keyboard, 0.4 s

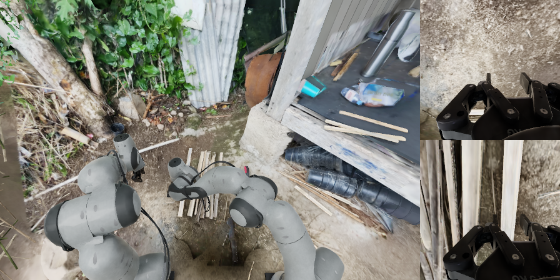R -182 1120 553, 1 100 -4, -100 1 4, 43. L -414 965 595, 0 100 0, 2 0 100, 54. Camera 1141, -1 74 68, 100 1 0

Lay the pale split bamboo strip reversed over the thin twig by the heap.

R> d12 r73 s12 z7
